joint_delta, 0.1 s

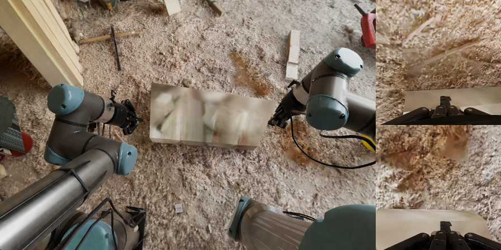R joints 66 -95 129 -117 -83 -90, 393 -265 101, -7 17 -98, -91 39 13, 0. L joints 74 -95 145 -159 -105 65, 395 232 88, 24 -34 -91, 97 15 20, 0. Camera 95 31 764, 39 2 -92, 3 -100 -1

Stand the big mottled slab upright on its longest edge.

R447400603515513525499 L500500500500500500501
